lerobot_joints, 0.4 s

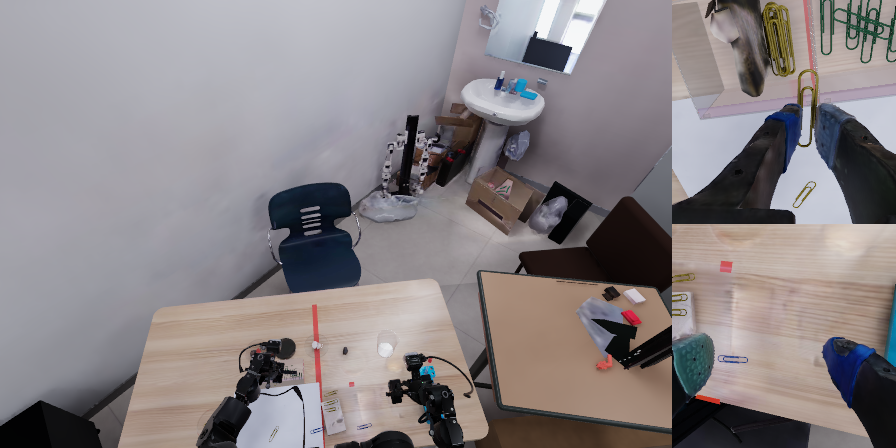R joints -30 45 25 113 65 6 -64, 229 -247 187, 45 29 -84, 13 -96 -26, 59. L joints -33 -26 44 71 -42 17 74, 323 146 84, 14 -3 -99, -16 -99 0, 8. Camera -83 -59 1281, 67 -4 -74, -9 -100 -3
{"right_j1.pos": -29.8, "right_j2.pos": 45.4, "right_j3.pos": 25.0, "right_j4.pos": 112.5, "right_j5.pos": 65.0, "right_j6.pos": 6.2, "right_j7.pos": -63.7, "right_grip.pos": 63, "left_j1.pos": -33.2, "left_j2.pos": -26.3, "left_j3.pos": 43.5, "left_j4.pos": 71.4, "left_j5.pos": -42.4, "left_j6.pos": 17.2, "left_j7.pos": 74.2, "left_grip.pos": 8}

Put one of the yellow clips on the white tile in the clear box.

{"right_j1.pos": -29.8, "right_j2.pos": 45.4, "right_j3.pos": 25.0, "right_j4.pos": 112.5, "right_j5.pos": 65.0, "right_j6.pos": 6.2, "right_j7.pos": -63.7, "right_grip.pos": 63, "left_j1.pos": -38.4, "left_j2.pos": -22.7, "left_j3.pos": 43.7, "left_j4.pos": 59.4, "left_j5.pos": -44.8, "left_j6.pos": 21.1, "left_j7.pos": 70.1, "left_grip.pos": 3}
